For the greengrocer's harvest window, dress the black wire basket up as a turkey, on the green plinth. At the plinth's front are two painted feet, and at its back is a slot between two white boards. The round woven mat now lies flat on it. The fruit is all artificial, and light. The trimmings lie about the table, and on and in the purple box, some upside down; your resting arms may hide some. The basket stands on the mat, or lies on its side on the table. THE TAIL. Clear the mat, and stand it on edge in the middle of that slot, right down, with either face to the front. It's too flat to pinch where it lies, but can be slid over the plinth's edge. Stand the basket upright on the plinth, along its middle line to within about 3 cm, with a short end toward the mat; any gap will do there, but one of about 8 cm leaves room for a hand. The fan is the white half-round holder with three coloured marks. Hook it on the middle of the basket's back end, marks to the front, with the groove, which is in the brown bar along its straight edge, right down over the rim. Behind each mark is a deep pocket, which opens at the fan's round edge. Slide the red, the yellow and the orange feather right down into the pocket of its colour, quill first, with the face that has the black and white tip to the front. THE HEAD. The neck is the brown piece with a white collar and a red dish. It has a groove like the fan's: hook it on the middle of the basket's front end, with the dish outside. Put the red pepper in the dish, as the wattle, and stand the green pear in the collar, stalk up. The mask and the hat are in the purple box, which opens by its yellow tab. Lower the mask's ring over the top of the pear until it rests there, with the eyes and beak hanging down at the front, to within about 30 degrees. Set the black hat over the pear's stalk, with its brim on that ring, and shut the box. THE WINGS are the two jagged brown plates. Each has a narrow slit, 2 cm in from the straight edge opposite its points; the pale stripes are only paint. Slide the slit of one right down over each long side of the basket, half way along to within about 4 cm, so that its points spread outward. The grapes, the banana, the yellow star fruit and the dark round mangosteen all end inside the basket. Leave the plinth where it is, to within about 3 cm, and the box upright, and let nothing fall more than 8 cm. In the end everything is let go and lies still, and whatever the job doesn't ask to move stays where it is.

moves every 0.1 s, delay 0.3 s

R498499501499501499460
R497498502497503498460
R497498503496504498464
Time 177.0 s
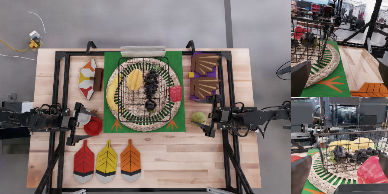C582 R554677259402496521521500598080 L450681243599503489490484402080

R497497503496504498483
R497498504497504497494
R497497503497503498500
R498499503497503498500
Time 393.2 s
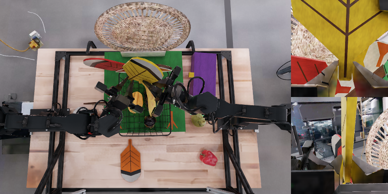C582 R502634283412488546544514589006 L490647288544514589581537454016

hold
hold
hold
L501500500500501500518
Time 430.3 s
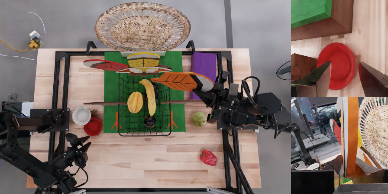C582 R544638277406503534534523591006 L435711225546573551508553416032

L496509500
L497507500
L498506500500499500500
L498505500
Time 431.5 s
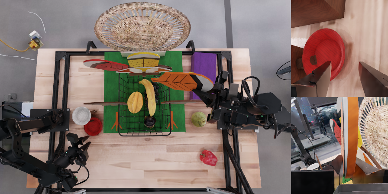C582 R544638277406503534534523591006 L432718225543574551510552415032

R499500503503499495495
R499499506506498491495
R500499508509496487495
R502499509511494484495
R504497510510492483495
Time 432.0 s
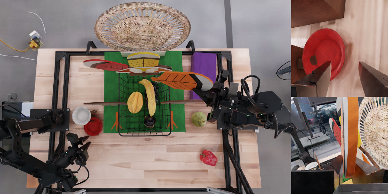C582 R543638278406506534534520592006 L432718225543574551510552415032

R507496510509491483495
R511495510508490484495
R513492507507489487495
R515490506505489490495
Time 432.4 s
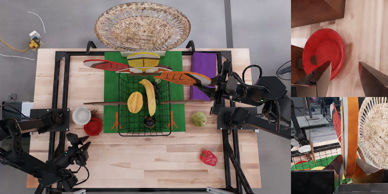C582 R545638283407525526526499596006 L432718225543574551510552415032

R515487503503489493495
R515485502502490496495
R514485501501491498495
R512485501501493500495
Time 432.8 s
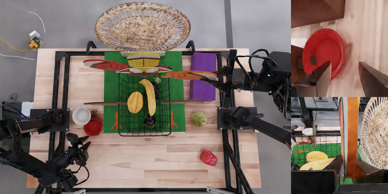C582 R550634285408536516513490599006 L432718225543574551510552415032

R508487500500495501495
R505491499500497502495
R502496499
hold
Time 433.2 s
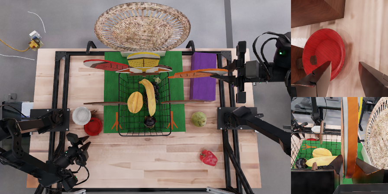C582 R556628286408538505501489599006 L432718225543574551510552415032

hold
hold
hold
R499502509499499499495
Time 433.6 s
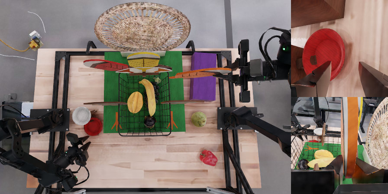C582 R556627286407537504500489599006 L432718225543574551510552415032

R497509529498498499495
R499515545496498501495
R501514541496499502495
R501507520
R500501504
hold
